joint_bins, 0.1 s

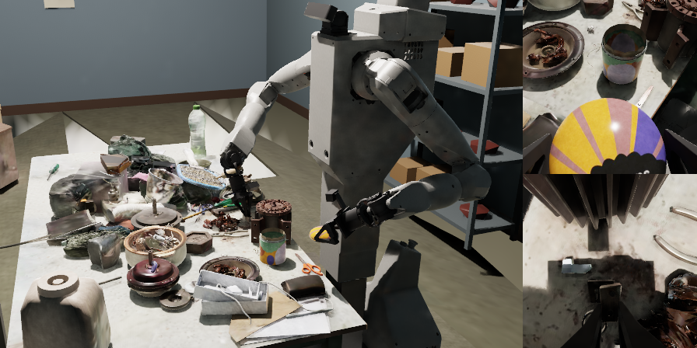R joints -31 -62 72 111 -2 -17 54, 347 -161 40, -16 44 -88, 95 31 -2, 13. L joints -43 10 33 -130 -6 15 76, 260 311 162, 50 -65 -57, -78 -62 1, 87. Camera 967 1698 912, -32 -88 -34, -94 34 0

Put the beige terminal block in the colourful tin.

126 125 126 134 125 125 131 11 128 128 128 128 128 128 128 130
